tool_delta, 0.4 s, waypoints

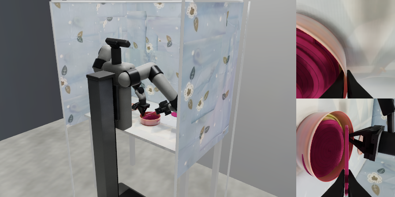R 70 737 1756, -66 50 56, -36 -87 35, 4. L -43 810 1853, 1 100 0, -76 1 65, 4. Camera 852, 0 34 94, 100 0 0

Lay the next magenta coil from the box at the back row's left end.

R498505496498500499499 L500500500500500500496
